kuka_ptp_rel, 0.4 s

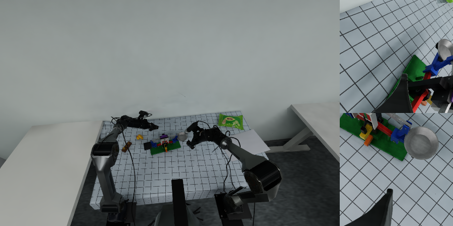R joints 23 86 -56 11 37 -26, 323 -140 228, 40 26 -88, 64 -77 6, 91. L joints -2 117 -86 -59 56 63, 459 117 204, 25 -73 -64, -63 -62 46, 68. Camera -113 7 984, 66 -1 -75, -5 -100 -3

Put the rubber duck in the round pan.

R: PTP_REL {A1 0.58, A2 -11.26, A3 5.20, A4 -2.84, A5 1.36, A6 7.75}
R: GRIP(91.6)
L: PTP_REL {A1 1.83, A2 1.37, A3 0.15, A4 3.91, A5 -1.17, A6 6.45}
L: GRIP(68.3)
